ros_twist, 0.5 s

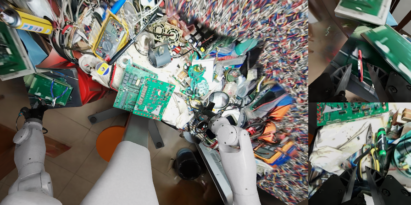R 263 -219 28, -1 34 -94, 100 4 1, 20. L -108 577 -104, 32 44 -84, 81 -59 0, 38. Camera 414 100 770, -27 -15 -95, 42 -91 2

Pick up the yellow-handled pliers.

right_twist: {linear: {x: -0.001, y: -0.008, z: 0.042}, angular: {x: 0.00, y: 0.00, z: 0.00}}
right_gripper: {position: 0.000}
left_twist: {linear: {x: 0.001, y: -0.004, z: 0.106}, angular: {x: -0.02, y: 0.03, z: -0.10}}
left_gripper: {position: 0.038}
